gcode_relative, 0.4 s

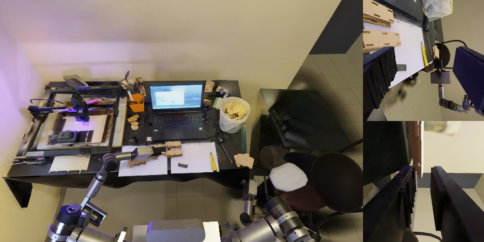R 358 -468 18, 95 -30 -3, 3 -1 100, 16. L 453 75 161, 29 -88 -39, -15 -44 89, 60. Camera -90 -8 1263, 56 -3 -83, -5 -100 1

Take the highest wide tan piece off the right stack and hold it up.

T1 G91 G1 X-0.4 Y-4.1 Z0.1 A0.0 B-0.5 C0.4 S15.1
T2 G91 G1 X0.0 Y0.0 Z0.0 A0.0 B0.0 C0.0 S60.4
